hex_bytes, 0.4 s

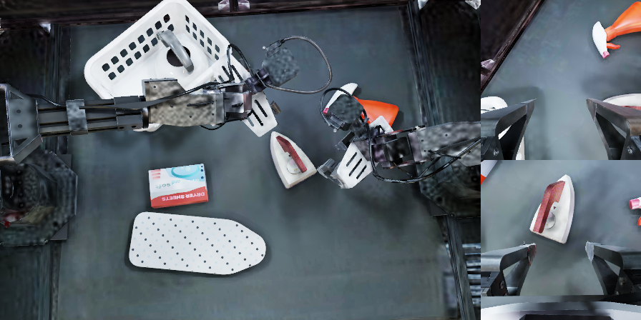R 171 823 208, -45 88 14, 64 21 74, 61. L 33 770 332, 38 80 47, 56 21 -80, 62. Camera 927, -1 97 24, 100 1 0

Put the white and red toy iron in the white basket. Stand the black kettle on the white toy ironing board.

8F37558D36455859921D974662A7AF7536A9B48000
